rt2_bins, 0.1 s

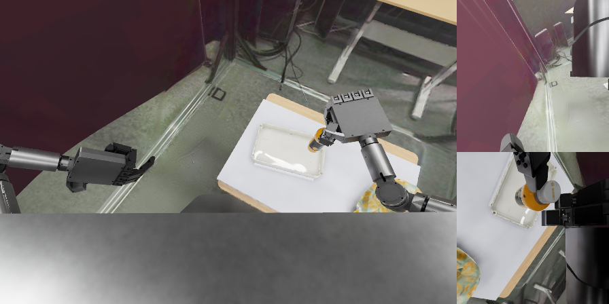R 407 -359 284, 2 -10 -99, -77 63 -8, 20, tips -108 -53 141, -119 -87 140, -80 -88 135, -52 -80 41, -35 -101 43. L 344 413 254, 89 29 -34, 28 -96 -8, 163, tips -105 6 160, -200 183 118, -177 207 118, -47 84 40, -29 104 39. Base. Camera 40 0 949, 40 0 -92, 0 -100 0

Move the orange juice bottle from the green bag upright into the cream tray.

0 129 129 129 127 128 129 230 128 128 128 128 128 128 128 128 128 128 128 128 128 128 128 128 128 128 128 128 128 9 128 128 128 128 128 128 128 128 128 128 128 128 128 128 128 128 128 128
